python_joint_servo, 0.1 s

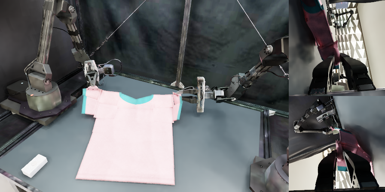R joints -57 35 23 99 76 -41, 249 -53 88, -31 94 -10, -28 -20 -94, 11. L joints 87 26 46 -48 100 80, 124 299 99, -68 -73 -5, -6 -1 100, 11. Camera -472 -222 588, 74 34 -57, 43 -90 2
right.servo_j([-1.001, 0.618, 0.398, 1.729, 1.330, -0.716])
right.gripper.move(0.011)
left.servo_j([1.520, 0.460, 0.796, -0.843, 1.737, 1.403])
left.gripper.move(0.011)

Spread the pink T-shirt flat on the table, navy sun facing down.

right.servo_j([-0.998, 0.617, 0.400, 1.729, 1.328, -0.699])
right.gripper.move(0.000)
left.servo_j([1.528, 0.477, 0.790, -0.844, 1.745, 1.407])
left.gripper.move(0.000)
